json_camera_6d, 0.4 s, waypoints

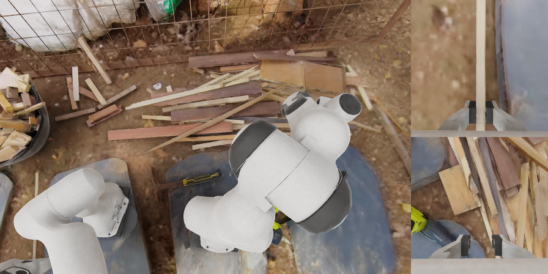R 418 -30 950, 1 23 97, 29 -93 22, 31. L -706 514 973, -1 18 98, 100 -9 2, 11. Camera 1098, 0 -23 -97
{"right": {"position": [0.418, -0.030, 0.950], "rotation": [-0.957, -0.280, 0.072, 0.289, -0.932, 0.219], "gripper": 0.031}, "left": {"position": [-0.706, 0.514, 0.973], "rotation": [-0.088, -0.979, 0.183, 0.996, -0.086, 0.023], "gripper": 0.011}}

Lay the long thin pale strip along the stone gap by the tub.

{"right": {"position": [0.418, -0.030, 0.950], "rotation": [-0.957, -0.281, 0.072, 0.290, -0.932, 0.219], "gripper": 0.032}, "left": {"position": [-0.708, 0.529, 0.983], "rotation": [-0.126, -0.967, 0.222, 0.992, -0.123, 0.031], "gripper": 0.000}}
